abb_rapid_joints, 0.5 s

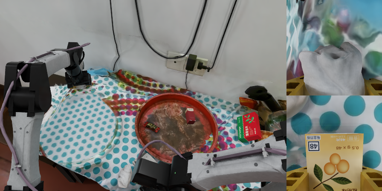R joints 77 89 40 -25 11 32, 91 -38 18, 24 22 -95, 69 -72 1, 45. L joints -2 140 115 -47 -5 -14, 545 307 24, 31 8 -95, 21 -98 -1, 51. Camera -97 -6 674, 66 1 -75, 1 -100 0
T_ROB_R: MoveAbsJ [77.1,89.2,39.6,-24.8,11.0,31.9], vmax, fine, tool0;
T_ROB_R: g_MoveTo 45.0;
T_ROB_L: MoveAbsJ [-1.8,140.2,115.5,-47.5,-4.6,-13.5], vmax, fine, tool0;
T_ROB_L: g_MoveTo 51.4;

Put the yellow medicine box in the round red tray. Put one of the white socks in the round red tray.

T_ROB_R: MoveAbsJ [76.9,85.2,43.9,-33.4,10.9,31.7], vmax, fine, tool0;
T_ROB_R: g_MoveTo 41.6;
T_ROB_L: MoveAbsJ [-2.4,137.9,121.3,-55.3,-4.4,-13.1], vmax, fine, tool0;
T_ROB_L: g_MoveTo 47.7;
